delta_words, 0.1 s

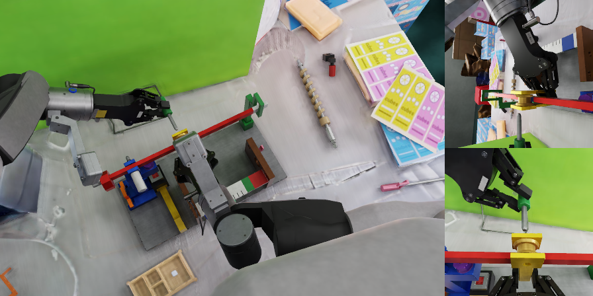R -74 785 273, -40 51 76, 89 0 46, 16. L -119 722 338, 86 48 18, -44 87 -23, 15. Camera 928, 0 94 34, 100 0 0

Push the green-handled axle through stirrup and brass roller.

R right 0 close 16 L right 1 down 5 away 1 tipaway 0 close 15
